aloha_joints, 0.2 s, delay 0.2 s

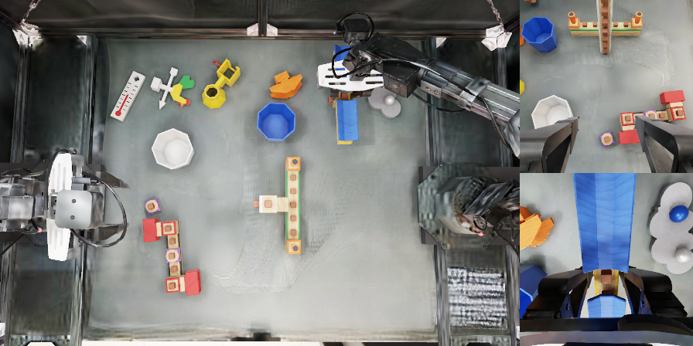R joints -43 12 17 1 59 46, 253 -187 72, 0 0 -100, 1 -100 0, 31. L joints -5 -48 39 4 63 -6, -6 236 270, 0 -58 -81, -100 0 0, 55. Camera -8 10 864, 10 -1 -100, 1 -100 1
[-0.087, -0.840, 0.680, 0.072, 1.105, -0.112, 0.91, -0.750, 0.204, 0.300, 0.009, 1.038, 0.802, 0.51]

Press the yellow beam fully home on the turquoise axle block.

[-0.087, -0.840, 0.680, 0.072, 1.105, -0.112, 0.90, -0.744, 0.220, 0.315, 0.004, 1.008, 0.803, 0.29]
